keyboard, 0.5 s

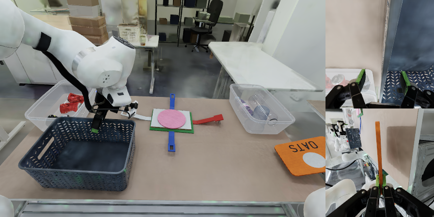R 652 457 329, -91 42 -2, 42 91 0, 7. L -233 454 464, -39 92 -7, 1 -7 -100, 70. Camera 555, 3 61 79, 100 -5 0

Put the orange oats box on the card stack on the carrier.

R> a36 r56 w19 x7 L> d1 r42 w5 q1 x1
